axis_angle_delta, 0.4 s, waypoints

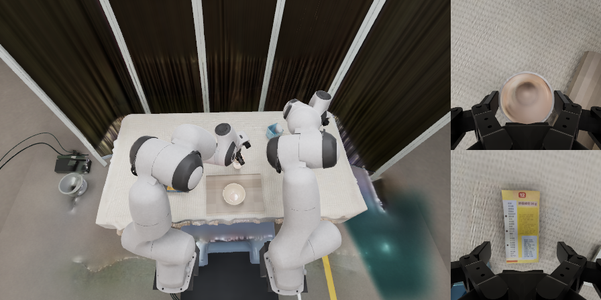R 613 -406 105, 0 0 -100, -94 -33 0, 85. L 481 -41 93, 13 -24 -96, -88 -47 0, 68. Camera -141 14 1206, 51 1 -86, 2 -100 0

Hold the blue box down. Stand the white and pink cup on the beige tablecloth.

right position: 0.1 0.1 0.1; rotation: 0.87 -0.47 0.15 0.2
left position: 0.1 -0.2 -0.1; rotation: 0.01 -0.56 -0.83 0.4; gripper: 8.5
